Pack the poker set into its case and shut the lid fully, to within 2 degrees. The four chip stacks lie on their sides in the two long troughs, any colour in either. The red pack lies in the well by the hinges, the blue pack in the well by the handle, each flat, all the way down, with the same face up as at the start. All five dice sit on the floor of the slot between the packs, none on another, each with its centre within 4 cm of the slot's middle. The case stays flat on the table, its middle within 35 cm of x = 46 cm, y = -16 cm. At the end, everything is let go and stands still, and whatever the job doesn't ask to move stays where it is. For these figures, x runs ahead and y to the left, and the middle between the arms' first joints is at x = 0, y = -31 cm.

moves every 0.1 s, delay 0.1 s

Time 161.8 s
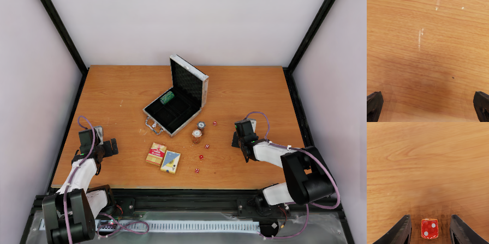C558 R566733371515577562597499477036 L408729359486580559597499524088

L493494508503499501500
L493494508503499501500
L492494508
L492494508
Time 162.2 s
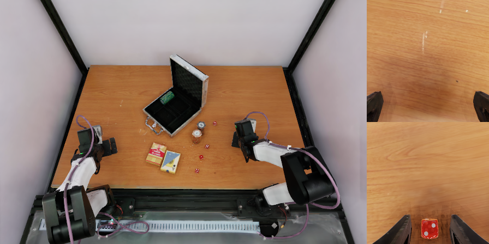C558 R566733371515577562597499477036 L406729359485580559597500525088

L492494508503499500500
L493494508
L492494508
L492494508503499500500
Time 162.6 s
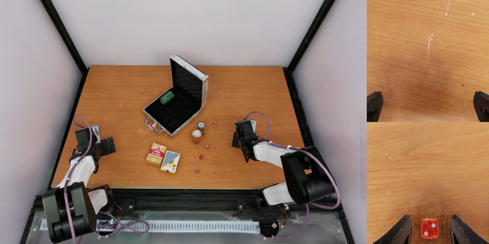C558 R566733371515577562597499477036 L404729360485580559597499526088

L492494509
L493495509502499501500
L493495509
L492494508
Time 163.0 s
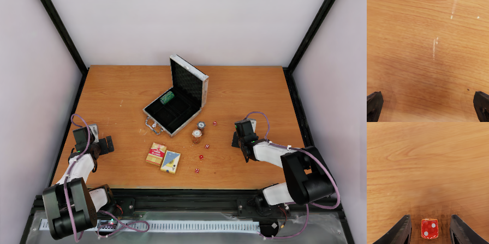C558 R566733371515577562597499477036 L403729361484580558596499527088

L491494507503499501500
L491494507503498501500
L492495508503499501500
L492495508
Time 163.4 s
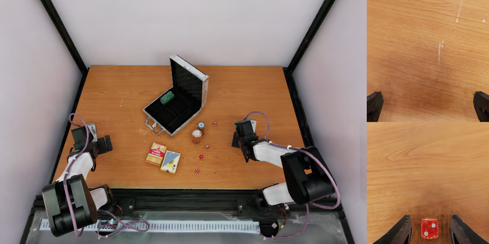C558 R566733371515577562597499477036 L401729362483580558596500529088

L491495508503499500500
L491494508
L492494508502499500500
L493494508
